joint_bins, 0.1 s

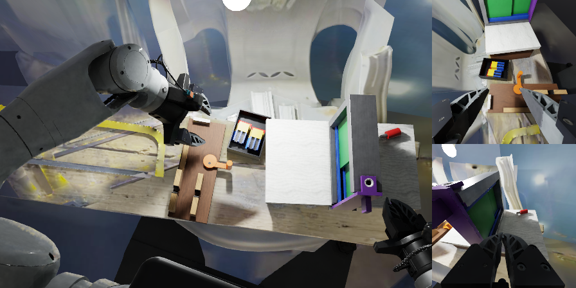R joints -98 -16 36 -100 60 -26 -2, 328 -250 152, 74 48 -48, 48 -87 -13, 5. L joints 76 -42 -52 -88 -1 15 -56, 361 154 125, 10 -57 -82, -99 -17 0, 60. Camera 88 22 992, 27 10 -96, 35 -94 0

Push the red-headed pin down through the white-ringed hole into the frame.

133 126 131 127 138 142 123 35 128 128 128 128 128 128 128 193
